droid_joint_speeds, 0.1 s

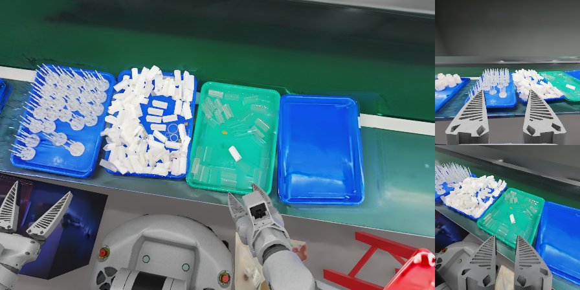R joints -63 -59 18 -140 88 -78 -21, 434 -225 116, 52 28 -81, 52 -85 4, 56. L joints 127 -3 -8 -163 -6 18 -5, 341 257 172, 93 -1 -37, 0 -100 1, 119. Camera 354 -165 947, 23 4 -97, 19 -98 1

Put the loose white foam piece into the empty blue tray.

[1.22, -0.72, -1.34, 0.50, -0.16, 0.29, 0.79, 0.63, 0.00, 0.00, 0.00, 0.00, 0.00, 0.00, 0.00, 0.01]
